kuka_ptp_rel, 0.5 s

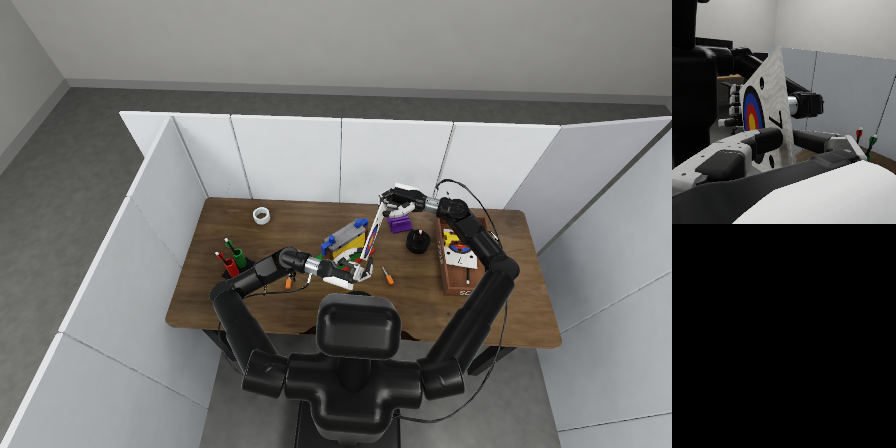R joints -78 -48 76 27 80 -12 44, 470 -97 371, -63 77 -5, 77 63 9, 4, tips -5 132 176, -4 153 173, -14 122 115, -33 124 111, -52 127 109. L joints -40 34 -42 -19 126 3 46, 345 -48 325, 62 -76 20, -74 -65 -17, 22, tips 9 122 179, 7 163 175, 17 124 115, 36 124 110, 55 128 108. Camera -186 30 1253, 57 1 -82, 1 -100 -1

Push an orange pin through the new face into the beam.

R: PTP_REL {A1 0.03, A2 -0.09, A3 0.07, A4 -0.02, A5 -0.10, A6 0.08, A7 -0.36}
R: GRIP(0.0)
L: PTP_REL {A1 6.29, A2 4.91, A3 0.02, A4 -12.79, A5 -0.64, A6 -4.17, A7 -8.12}
L: GRIP(30.0)
